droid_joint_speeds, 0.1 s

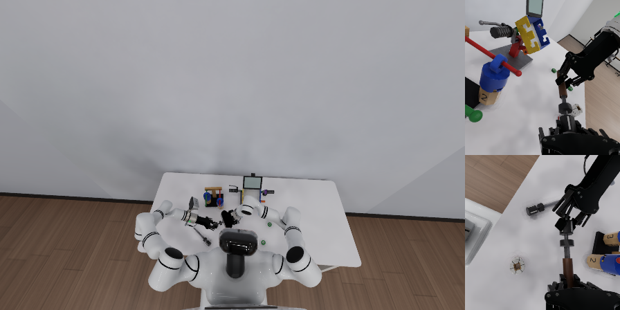R joints 55 109 -125 -92 47 83 -38, 308 17 132, 15 27 -95, 91 34 24, 17. L joints -39 -80 157 47 21 66 -88, 276 117 120, -9 -82 -57, -83 -26 50, 26. Camera -102 11 1281, 63 -1 -78, -1 -100 0

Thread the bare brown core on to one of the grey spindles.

[0.08, 0.08, 0.00, 0.04, -0.03, 0.03, 0.06, 1.00, 0.00, 0.00, 0.00, 0.00, 0.00, 0.00, 0.00, 1.00]
